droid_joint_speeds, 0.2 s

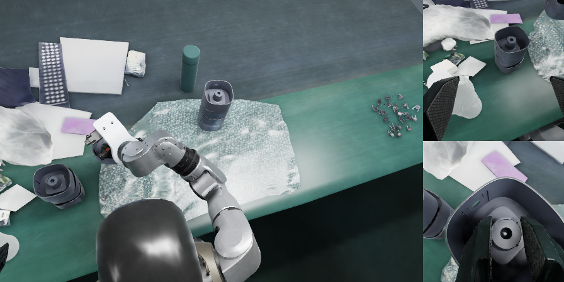R joints -67 -13 23 1 102 69 -74, 345 41 178, 64 35 -68, 47 -88 -1, 24. L joints 36 63 101 -37 -58 84 -63, 162 282 272, 76 -29 -58, -35 -94 1, 82. Camera 2 -4 865, 37 -26 -89, -32 -94 14

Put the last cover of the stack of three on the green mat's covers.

[-0.16, 0.28, 0.01, 0.24, -0.23, 0.02, 0.13, 1.00, 0.00, 0.00, 0.00, 0.00, 0.00, 0.00, 0.00, 0.00]
